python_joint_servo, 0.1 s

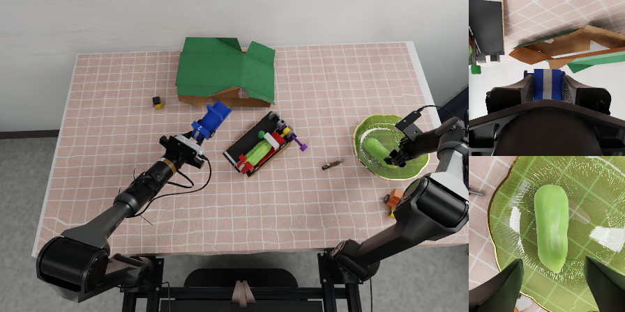R joints -41 106 -78 12 62 -82, 309 -507 81, 15 10 -98, 58 -81 0, 64. L joints -17 86 -33 31 -28 -19, 364 120 147, 77 -50 -41, 57 82 9, 33. Camera -6 1 915, 37 0 -93, -4 -100 -2
right.servo_j([-0.708, 1.852, -1.361, 0.213, 1.090, -1.428])
right.gripper.move(0.064)
left.servo_j([-0.300, 1.493, -0.577, 0.544, -0.487, -0.327])
left.gripper.move(0.033)

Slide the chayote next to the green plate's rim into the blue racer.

left.servo_j([-0.375, 1.488, -0.569, 0.638, -0.511, -0.385])
left.gripper.move(0.000)
